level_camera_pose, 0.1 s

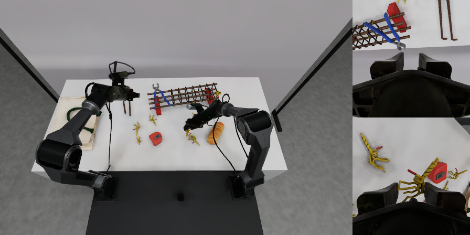R 79 881 458, -55 84 -4, -78 -52 -35, 42. L -213 703 540, 17 80 57, -98 9 16, 26. Camera 1003, 1 86 51, 100 -1 0
R520720365445584496422448465042 L447676385517580557402509516026

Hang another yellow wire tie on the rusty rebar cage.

R521718365442581497422443475036 L454677383519580556402509520025
